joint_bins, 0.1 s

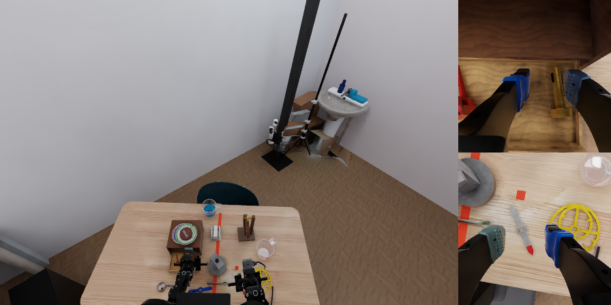R joints -25 48 -12 133 29 -29 -47, 195 -144 163, 52 9 -85, 16 -99 0, 40. L joints -1 -9 19 75 -16 16 21, 306 126 34, 70 3 -72, 3 -100 0, 34. Camera -54 -70 1204, 71 1 -71, 2 -100 1

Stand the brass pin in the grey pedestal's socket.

128 128 128 128 128 128 128 106 128 128 128 126 128 128 126 91
